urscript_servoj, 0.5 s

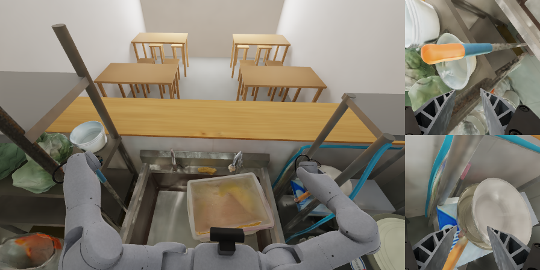R joints 57 -31 -76 -88 126 39 -40, 494 -559 525, 41 -54 -73, -30 -84 46, 39. L joints 80 59 -56 -86 -57 23 -50, 312 644 725, 33 52 -79, -50 -62 -61, 33. Camera -112 74 1457, 70 3 -71, 4 -100 0
servoj([0.9889, -0.5330, -1.3343, -1.5360, 2.2003, 0.6757, -0.7047]) # right
rq_move(134) # right
servoj([1.3981, 1.0270, -0.9825, -1.4936, -0.9948, 0.3958, -0.8656]) # left
rq_move(154) # left

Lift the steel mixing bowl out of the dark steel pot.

servoj([0.5644, -0.6704, -1.2843, -1.1298, 2.1762, 0.5251, -0.4086]) # right
rq_move(131) # right
rq_move(157) # left
